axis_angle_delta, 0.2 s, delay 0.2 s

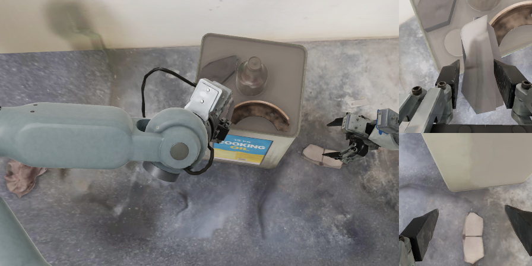R 468 -223 181, 5 59 -81, 100 -8 0, 75. L 419 53 417, 42 -17 -89, -38 -93 0, 35. Camera 102 45 1437, 26 3 -96, 13 -99 0

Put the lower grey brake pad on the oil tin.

right position: 0.0 -1.5 -5.1; rotation: -0.90 0.07 -0.43 2.9; gripper: 7.6
left position: 1.5 -6.3 1.1; rotation: -0.09 -0.20 0.98 2.6; gripper: 0.0
